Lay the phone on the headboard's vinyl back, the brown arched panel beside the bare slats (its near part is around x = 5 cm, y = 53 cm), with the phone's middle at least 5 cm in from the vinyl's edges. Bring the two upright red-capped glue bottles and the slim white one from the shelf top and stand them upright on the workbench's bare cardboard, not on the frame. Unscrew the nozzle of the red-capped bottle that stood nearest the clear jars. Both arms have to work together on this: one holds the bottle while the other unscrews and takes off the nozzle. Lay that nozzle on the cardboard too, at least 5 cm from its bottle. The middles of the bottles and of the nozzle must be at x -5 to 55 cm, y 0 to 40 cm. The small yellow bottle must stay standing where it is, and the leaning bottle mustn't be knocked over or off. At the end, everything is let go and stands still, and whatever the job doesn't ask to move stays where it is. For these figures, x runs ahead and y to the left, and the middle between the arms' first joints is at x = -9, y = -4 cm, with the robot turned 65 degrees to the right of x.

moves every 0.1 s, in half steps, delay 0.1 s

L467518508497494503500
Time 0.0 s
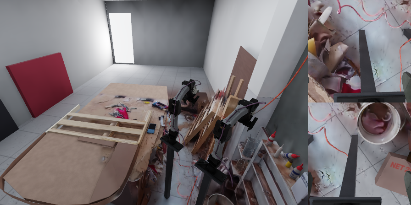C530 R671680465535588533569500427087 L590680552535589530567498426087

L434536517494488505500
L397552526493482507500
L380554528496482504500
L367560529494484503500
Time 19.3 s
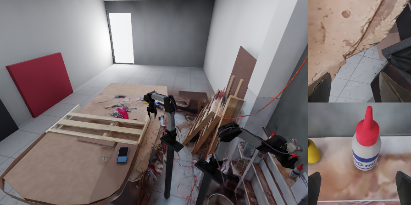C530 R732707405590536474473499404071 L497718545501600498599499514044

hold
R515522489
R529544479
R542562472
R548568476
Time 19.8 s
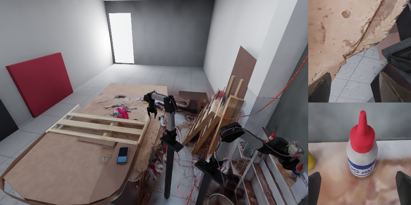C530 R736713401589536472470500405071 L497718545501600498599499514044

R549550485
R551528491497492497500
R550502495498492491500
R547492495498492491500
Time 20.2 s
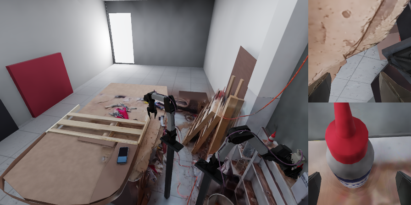C530 R741724398588539472469499405071 L497718545501600498599500514044

R533488500497494494500
R524482503497494494500
R517476504496494493500
R517474504496494493500
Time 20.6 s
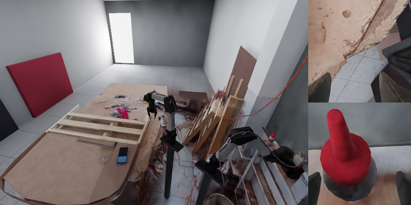C530 R744725397588539472470499405071 L497718545501600498599500514044

R515476505497494494500
R515478505497494494500
R512482505497494494500
R507490505
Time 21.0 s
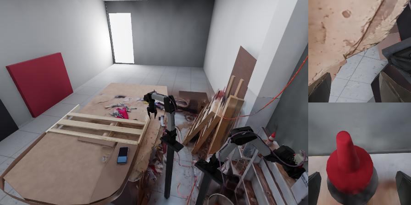C530 R745723397589537473471499404071 L497718545501600498599500514044

R503496503
hold
hold
hold
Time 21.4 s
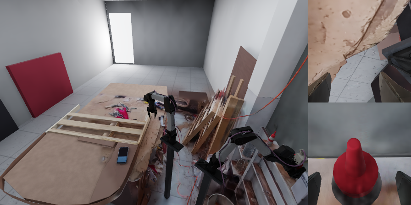C530 R746723398590536474473499404071 L497718545501600498599500514044

R501498499500500500460
R501500499500500500460
R500500500500500500460
R499502499501502501464
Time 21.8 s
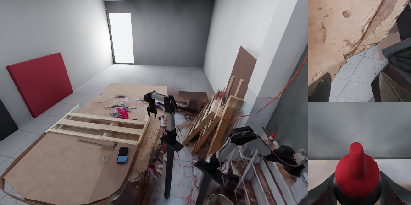C530 R746722398590535474473499404036 L497718545501600498599500514044

R499502499501502501465
R499502499500502500465
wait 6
R484476506
R470450511501498501490
R444432543500492500490
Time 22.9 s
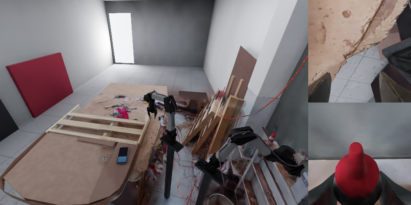C530 R744722398589538474473499404036 L497718545501600498599500514044

R431414573500484494490
R409416614499472490490
R397432652500460492490
R384452667502452496490
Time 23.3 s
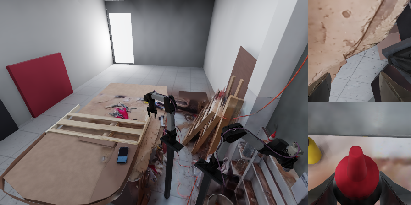C530 R734712409591537481480499402036 L497718545501600498599500514044

R378462669500448497490
R371466662500444497490
R365470657499442496490
R357476649500438494490
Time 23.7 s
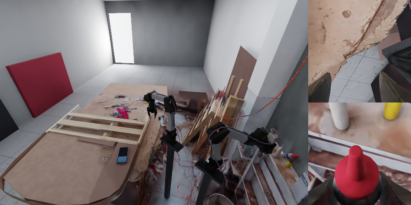C530 R714706436593537506507500400036 L497718545501600498599500514044

R350482644500434497490
R343490637500430497490
R339492632500428497490
R332498625500424497490
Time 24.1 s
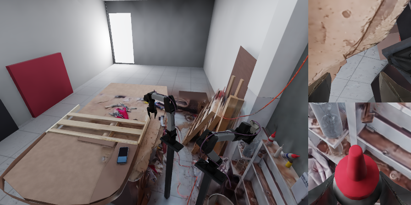C530 R685702462583536543546500411036 L497718545501600498599500514044

R328500617500424497490
R323504606500422497490
R320506596500422500490
R316508577499422499490
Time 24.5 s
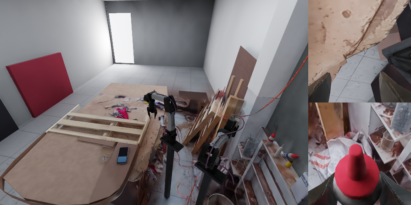C530 R655700482556534576581500441036 L497718545501600498599500514044

R311508563500422500490
R308512539500420500490
R308516520497420500490
R308518496497418500490
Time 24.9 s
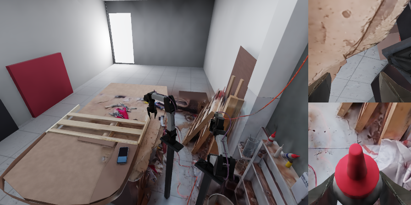C530 R626699492517533593598500482036 L497718545501600498599500514044

R307520478499416499490
R311520449500416500490
R314522431500416500490
R320522420500420500490
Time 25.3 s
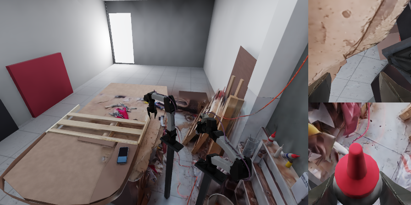C530 R588701486464534587592500538036 L497718545501600498599500514044

R323526415499422499490
R330532416499430499490
R333544417496436496490
R333558438496446496490
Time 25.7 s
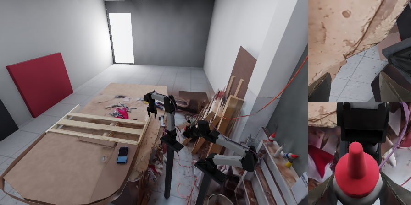C530 R555703472428532561564499577036 L497718545501600498599500514044

R332564458496454496490
R338576503495470494490
R343576535495480494490
R345552567499490499490
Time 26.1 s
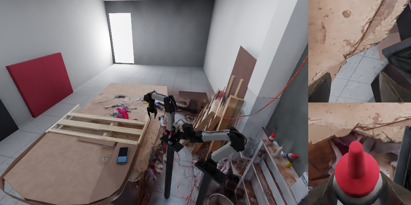C530 R529715472420537547550499587036 L497718545501600498599500514044

R344534581501494504490
R351532597503498506490
R355538605503502506490
R367540609503504503490
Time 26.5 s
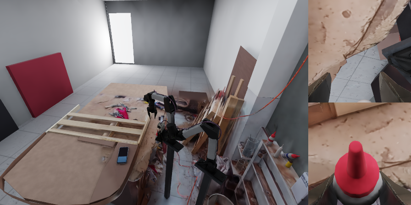C530 R499728489420538546549500587036 L497718545501600498599500514044

R376538607504506504490
R405544583504504504490
R432558562
R463562536
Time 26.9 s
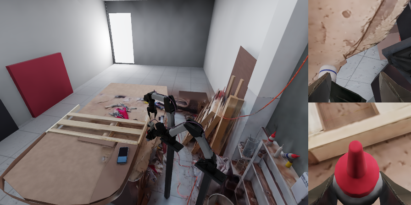C530 R483737502420537548551500586036 L497718545501600498599500514044

R476558524
R488544514
R491532511
R494522508
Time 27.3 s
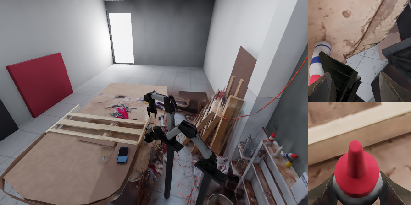C530 R479750506421538548552500586036 L497718545501600498599500514044

R495518507
R495508507
R500508506
R501508504
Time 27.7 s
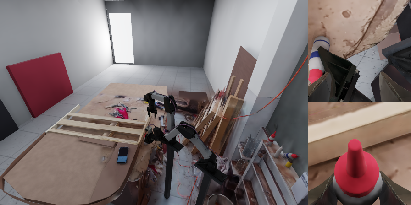C530 R478752506420536548552500586036 L497718545501600498599500514044

R501508504
R501508504
R501508504
R503508503
R504508502
R503508500
R504508502
R504506502
R503506500
